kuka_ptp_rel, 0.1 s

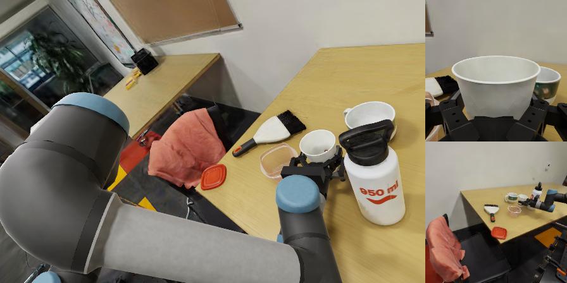R joints -240 -40 93 -37 25 -194, 624 -374 106, 99 10 -11, 10 -99 0, 76. Camera 199 -628 655, 45 69 -56, 47 -72 -51

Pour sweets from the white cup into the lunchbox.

PTP_REL {A1 0.00, A2 -0.09, A3 -0.01, A4 0.10, A5 0.00, A6 0.00}
GRIP(75.6)
